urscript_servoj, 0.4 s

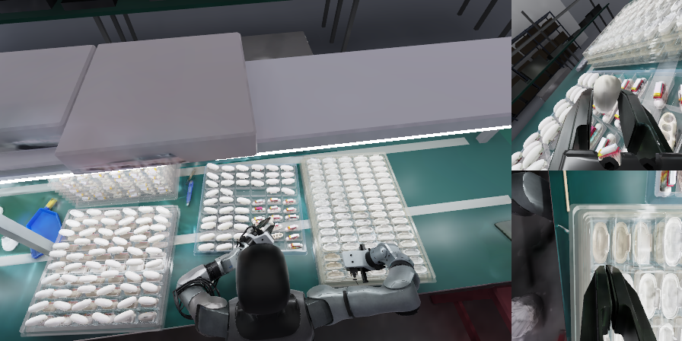R joints -50 -118 87 2 39 -42 55, 132 -294 131, 2 43 -90, 100 -6 -1, 0. L joints -50 41 -65 -8 -14 7 18, 325 -48 132, 70 -71 -10, -60 -51 -61, 22. Camera -89 20 1079, 57 -3 -82, -9 -100 -3
servoj([-0.8663, -2.0576, 1.5137, 0.0426, 0.6791, -0.7399, 0.9554]) # right
rq_move(255) # right
servoj([-0.8756, 0.7177, -1.1374, -0.1459, -0.2488, 0.1169, 0.3113]) # left
rq_move(186) # left

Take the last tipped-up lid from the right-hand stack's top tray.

servoj([-0.7473, 1.1389, -1.1189, -0.1811, 0.2195, -0.2033, 0.5004]) # left
rq_move(205) # left
